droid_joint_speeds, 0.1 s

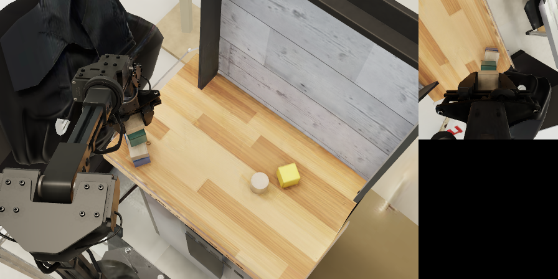R joints 32 3 32 1 55 -29, 229 141 112, 0 1 -100, -87 50 0, 30. Camera 11 -162 882, 31 22 -92, 58 -81 0

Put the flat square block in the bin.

[-0.42, 0.34, -0.16, 0.00, -0.13, -0.40, 1.00]
